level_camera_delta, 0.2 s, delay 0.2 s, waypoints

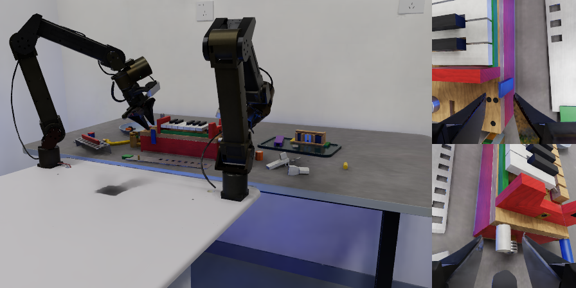R 27 292 1172, -51 61 61, 35 -50 79, 39. L -228 267 1268, 37 91 19, -39 34 -86, 27. Camera 371, 0 26 97, 100 1 0

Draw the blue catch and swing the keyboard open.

R497511509500501499501 L505513502499499500499
